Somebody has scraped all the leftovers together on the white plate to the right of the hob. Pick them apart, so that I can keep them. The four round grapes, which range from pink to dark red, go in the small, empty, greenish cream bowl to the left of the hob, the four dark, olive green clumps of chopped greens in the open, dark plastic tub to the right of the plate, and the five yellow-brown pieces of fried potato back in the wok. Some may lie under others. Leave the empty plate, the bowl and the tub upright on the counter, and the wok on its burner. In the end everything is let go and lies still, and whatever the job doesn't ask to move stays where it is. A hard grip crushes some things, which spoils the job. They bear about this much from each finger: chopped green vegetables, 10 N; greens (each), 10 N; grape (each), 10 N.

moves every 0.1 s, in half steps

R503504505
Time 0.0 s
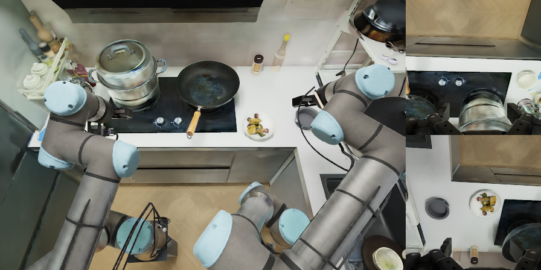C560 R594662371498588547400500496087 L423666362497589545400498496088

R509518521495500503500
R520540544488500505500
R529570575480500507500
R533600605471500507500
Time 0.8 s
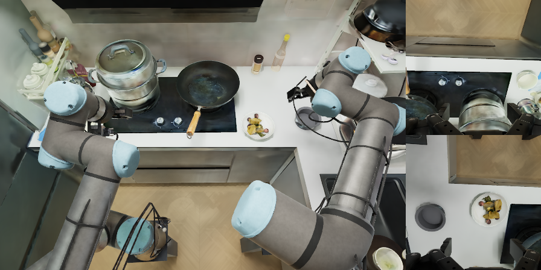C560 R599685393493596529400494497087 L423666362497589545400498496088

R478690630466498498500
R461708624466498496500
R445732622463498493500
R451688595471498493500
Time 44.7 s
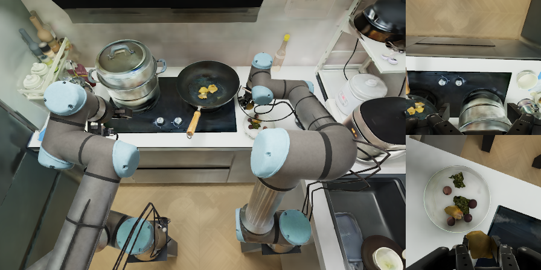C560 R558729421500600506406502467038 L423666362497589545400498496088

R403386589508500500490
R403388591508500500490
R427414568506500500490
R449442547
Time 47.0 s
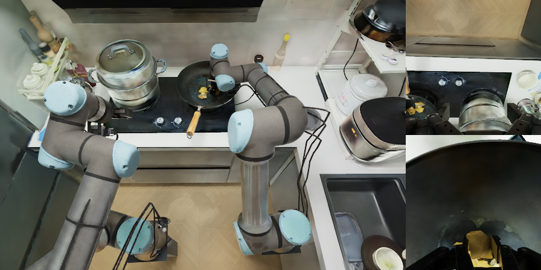C560 R519743453499599513438510422038 L423666362497589545400498496088

R474530512500486498490
R486514507500492498490
R493506502
R498504501
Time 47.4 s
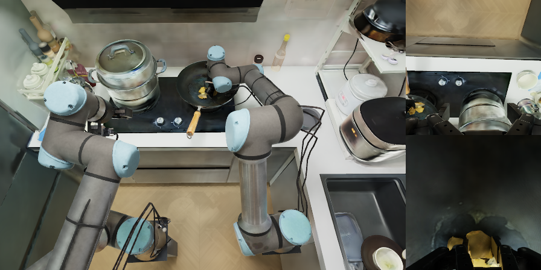C560 R517745455500599514442511419038 L423666362497589545400498496088

hold
hold
R500504500
R500506500
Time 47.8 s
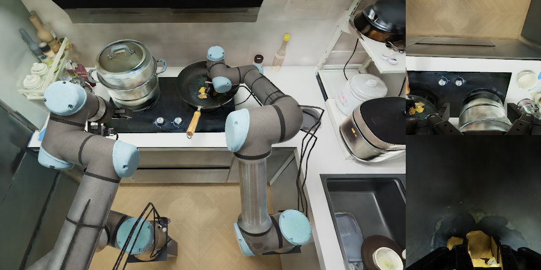C560 R516746455500599514442511419038 L423666362497589545400498496088

R500508500500502500516
R500510498500502500516
R500506498500502500516
R500502498500502502516
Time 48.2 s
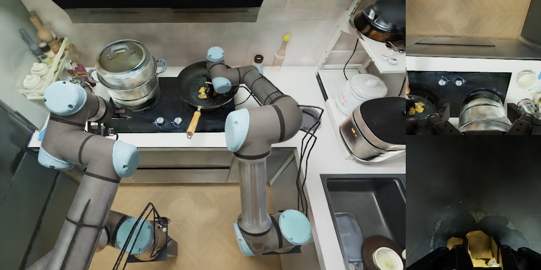C560 R516746455500599514442511419045 L423666362497589545400498496088

R500484498500500502516
R500468498
R531440477498484500500
R558412457497468497500
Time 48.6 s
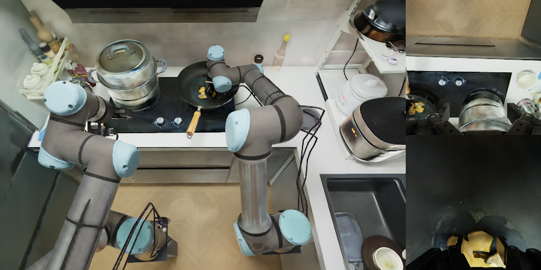C560 R517743454499599514444511418053 L423666362497589545400498496088

R588398436495452495500
R607394418493442494500
R617392410491438494500
R592418428493452494500
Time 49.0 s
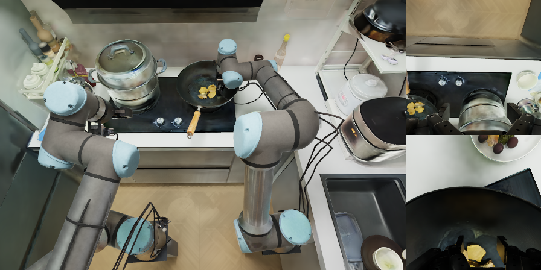C560 R529731446499599511463510407053 L423666362497589545400498496088

R595418425493450494500
R598418423493448494500
R610410414493442494500
R587428431495454497500
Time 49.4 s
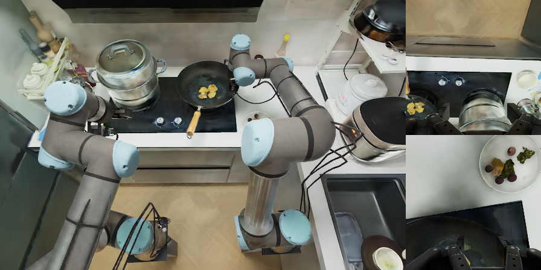C560 R540721437500600508485508401053 L423666362497589545400498496088

R562450450497468497500
R536470470498482500500
R518484484500492500500
R509492490
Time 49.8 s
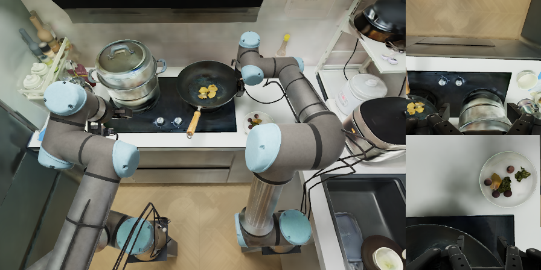C560 R546717433500600507496507400053 L423666362497589545400498496088

R504496493
R501498496
hold
hold
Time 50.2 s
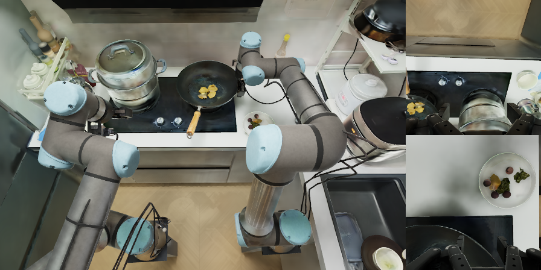C560 R547716432500600507496507400053 L423666362497589545400498496088

hold
R504506499498498500500
R519518488498492500500
R540538473497482497500
R563562454497472497500
R583584432495460497500
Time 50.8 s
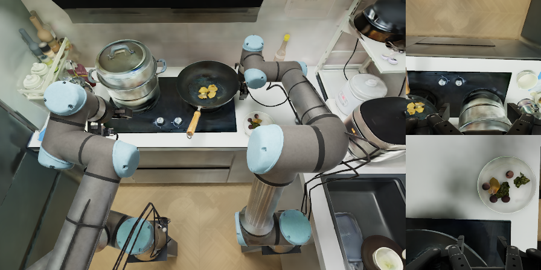C560 R551720429500600506502506400053 L423666362497589545400498496088

R598602411495452497500
R607614393493444496500
R609620379493440496500
R603620369492440498500
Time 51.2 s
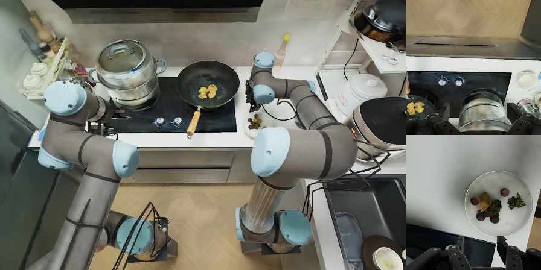C560 R563733417500600503524503403053 L423666362497589545400498496088

R591614366492442498500
R578604371494446499500
R561586387494454499500
R544564414496466499500
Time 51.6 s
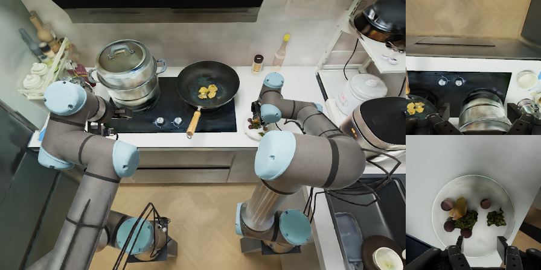C560 R573746402500600501545501411053 L423666362497589545400498496088

R529542443498478500500
R517524467498488500500
R509512482500494500500
R504506491
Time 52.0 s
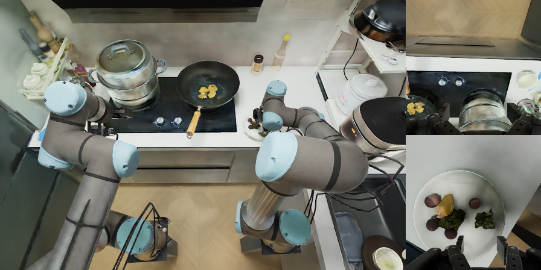C560 R575750397500600500551500414053 L423666362497589545400498496088

R503502497
hold
hold
hold
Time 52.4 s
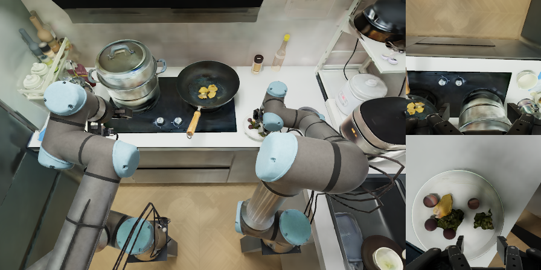C560 R576750397500600500551500414053 L423666362497589545400498496088

hold
R507506506485494500494
R516512512471488499494
R516512512471488499494
R521518514463484499490
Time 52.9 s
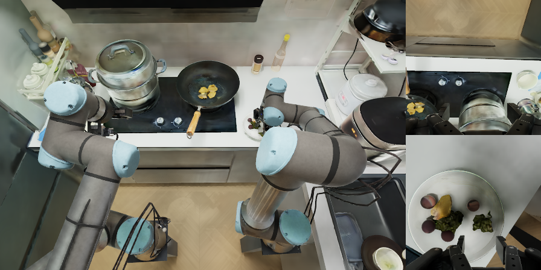C560 R577751398500600492554493416049 L423666362497589545400498496088

R523520516459482500500
R519518513465486500500
R520522511461484500500
R517526506459484500500
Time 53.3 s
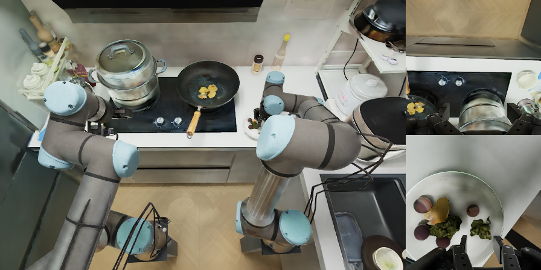C560 R579753399501597477559481422044 L423666362497589545400498496088

R516526504463484499500
R511526499471488499500
R507526496482492500500
R504526493490496500500
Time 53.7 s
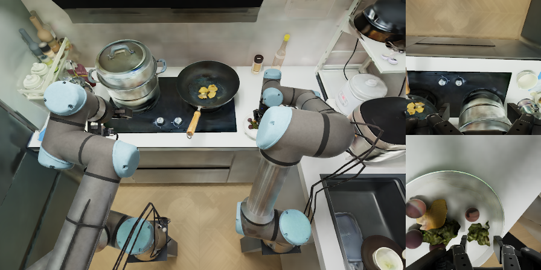C560 R581756399503594465563471428044 L423666362497589545400498496088

R502526492
R502524492
R502524492
R502522492
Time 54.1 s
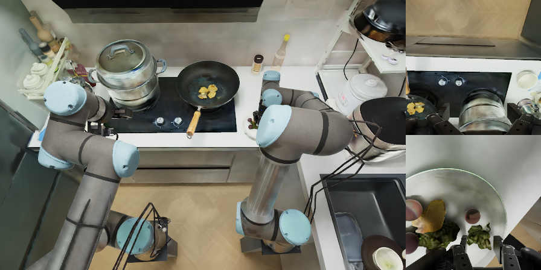C560 R581759398503593464564470429044 L423666362497589545400498496088

R502518492
R501516494
R500516494
R500516494
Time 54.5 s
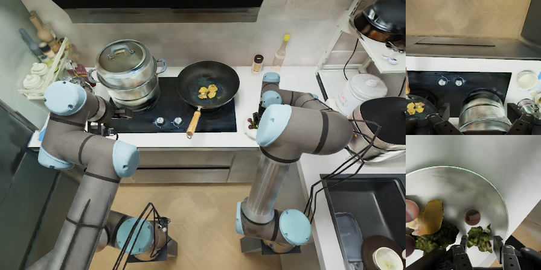C560 R581761398503593464564470429044 L423666362497589545400498496088

R501514494
R501512496
R501510496
R498508500502502500500
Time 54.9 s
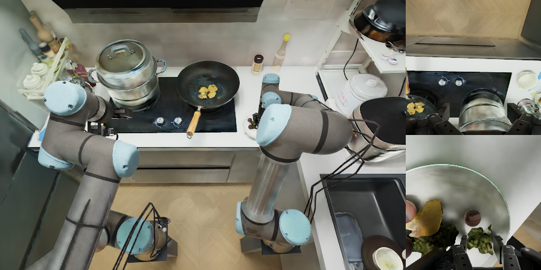C560 R581762397503593464564470429044 L423666362497589545400498496088

R498506501503502503500
R497506503507504506500
R495504505509504506500
R494502507509506506500
